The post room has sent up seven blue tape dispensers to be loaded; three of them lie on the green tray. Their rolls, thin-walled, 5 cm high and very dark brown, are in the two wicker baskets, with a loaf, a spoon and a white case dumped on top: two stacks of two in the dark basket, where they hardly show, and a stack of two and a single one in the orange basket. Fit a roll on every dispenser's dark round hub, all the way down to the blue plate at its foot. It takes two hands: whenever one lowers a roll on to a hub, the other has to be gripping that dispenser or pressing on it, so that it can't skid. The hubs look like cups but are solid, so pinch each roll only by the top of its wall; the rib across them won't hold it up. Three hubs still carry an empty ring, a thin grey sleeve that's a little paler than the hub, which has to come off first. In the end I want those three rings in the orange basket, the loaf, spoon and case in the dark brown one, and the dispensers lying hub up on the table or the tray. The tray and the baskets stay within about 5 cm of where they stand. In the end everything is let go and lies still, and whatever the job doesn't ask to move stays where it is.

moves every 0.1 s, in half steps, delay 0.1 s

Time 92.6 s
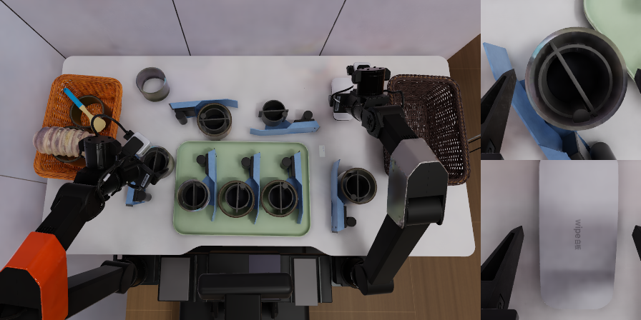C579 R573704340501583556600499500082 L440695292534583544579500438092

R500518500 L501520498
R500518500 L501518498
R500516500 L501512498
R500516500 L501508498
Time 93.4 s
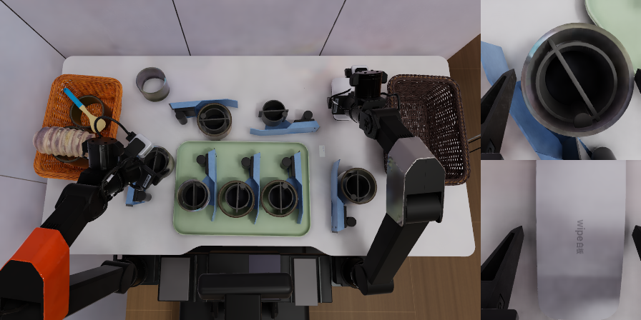C579 R573708340500583556600499500082 L440697292534583544579500438092

hold
hold
hold
R500502500500500500460 L500500500500500500460
R501502498500500500460 L500500500500500500460
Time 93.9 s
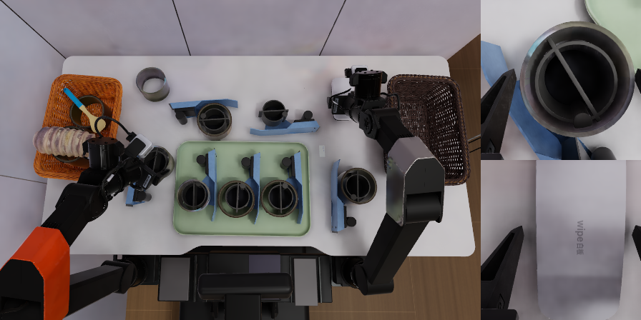C579 R573708340500583556600499500076 L440698292534583544579500438087

R501502498500498500460 L500500500500500500460
R501502498500500500460 L500500500500500500460
R501502498500500500460 L500500500500500500460
R501502498498500499460
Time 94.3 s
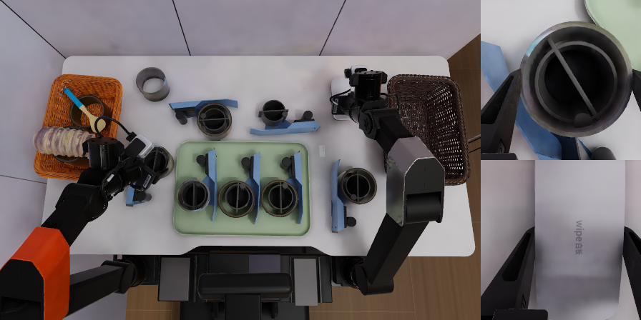C579 R573708340500582557600499501060 L440698292534583544579500438081

R501484498 L500490500
R500466500 L500482500
R499424502 L498460499
R499390506 L499438502
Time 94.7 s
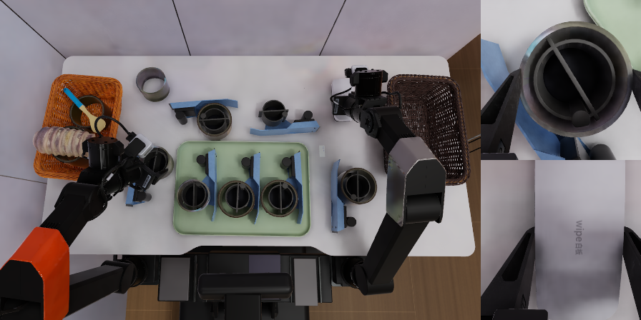C579 R573706339501585553600499501060 L440697291534584542579499438081

R500362509508500502490 L501422503
R502354510510500502490 L501418503
R521382497508500502490 L492410498504494500490
R543408487505500503490 L484402492504490500490
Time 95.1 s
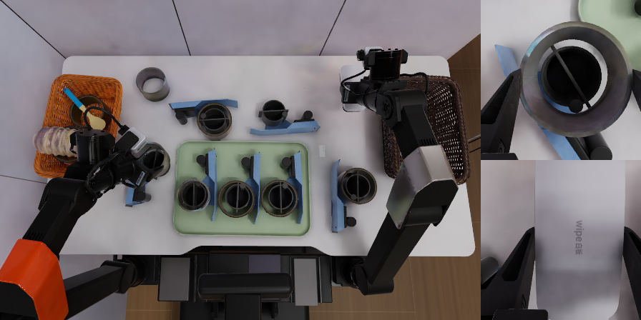C579 R573683339500584554600499501060 L440685291534585541579498439081

R563448474 L466428484506478501490
R568472472504502502490 L448460474506466501490
R568488468503502503490 L439484461503460499490
R569488466 L438488458504460500490
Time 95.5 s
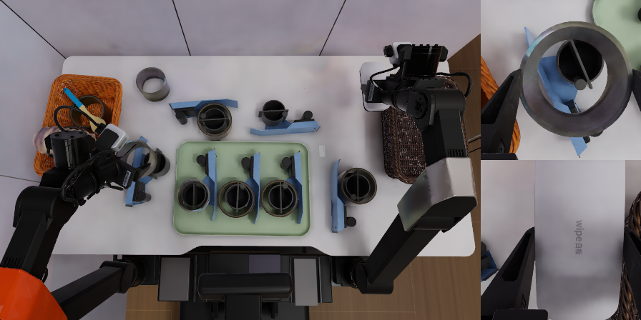C579 R584676334498584554600501502060 L433674289526584548588499453081

R569488466505502503490 L435486459504460500490
R569488466 L435486459504460500490
R570490464503502503490 L435486459504458502490
R569490466 L438488458504458502490
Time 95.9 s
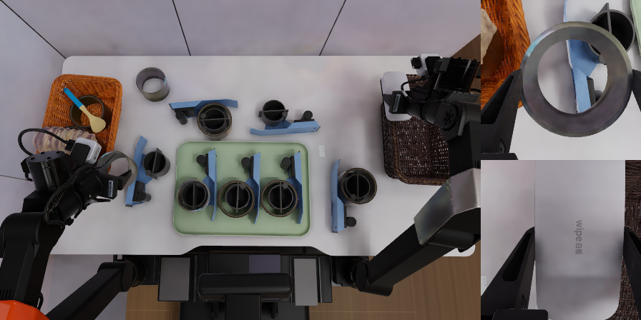C579 R597676328496584554600503502060 L421674282512584553598500479081

R569496466504502502490 L438488458504460502490
R566502467503502503490 L435490459504460502490
R556516473 L435490459504458502490
R548528478 L435492459502458501490
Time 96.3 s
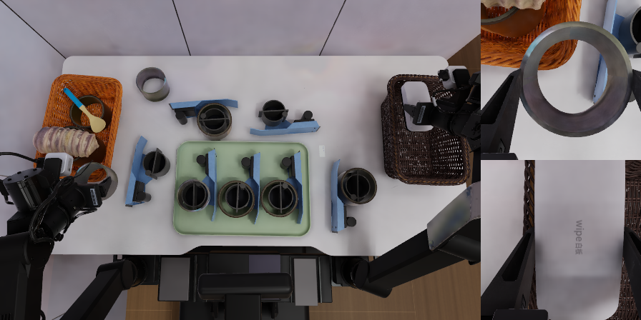C579 R610678321494584554600506501060 L409673275496584555600500506081

R529542485 L438492458502458501490
R518546491 L436492457502456501490
R506546496 L436492457502458501490
R503546497 L438492458502458501490
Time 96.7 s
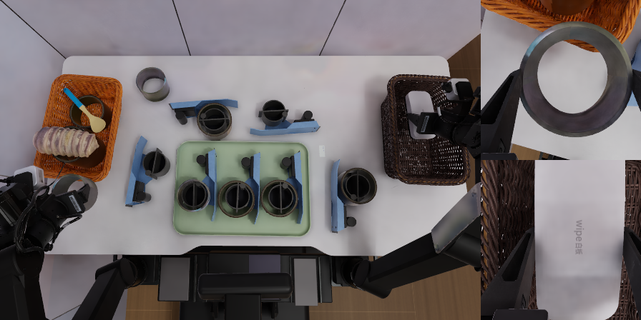C579 R615687319494584555600506501060 L397672268482584552594501533081

R503540499 L443500462502456501490
R502536501 L450508466502456501490
R502530501 L460518473502470501490
R502526501 L470522479502480501490
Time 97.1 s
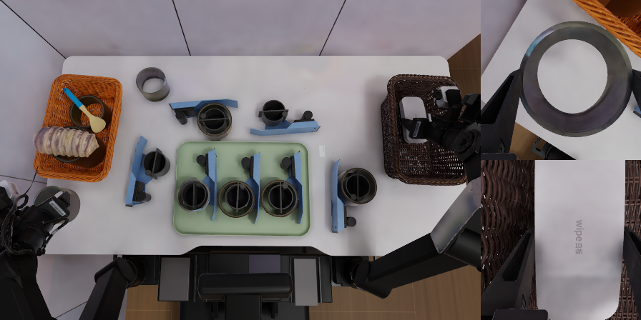C579 R615695319495583555600506501060 L386673261468584545582500558081

R502520501 L479536484502488501490
R501516503 L485546489
R501514503 L493552490
R503512503 L496550494
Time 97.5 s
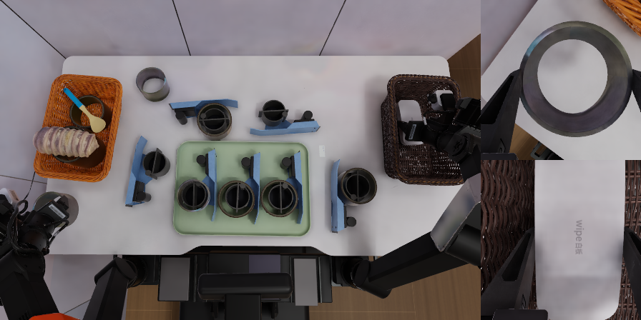C579 R615699318494583555600506501060 L382681259465584543578500563081

R503512503 L502546496
R501510503 L501540498
R501510503 L501532498
R501508503 L501526498
